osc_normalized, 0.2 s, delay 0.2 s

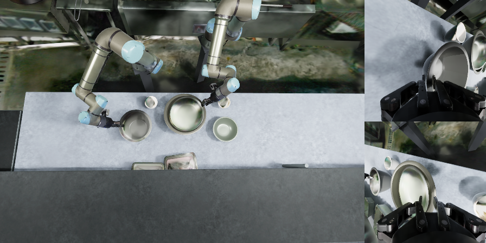R -534 -23 151, 0 49 -87, 0 -87 -49, 35. L -466 597 99, -18 -47 -86, -29 -81 50, 22. Camera -861 341 1600, 18 -11 -98, -35 -94 4

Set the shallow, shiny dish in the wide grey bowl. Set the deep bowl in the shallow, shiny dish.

[-0.009, -0.011, 0.006, -0.093, -0.006, -0.002, -0.18, 0.000, 0.000, 0.000, 0.000, 0.000, 0.000, 1.00]
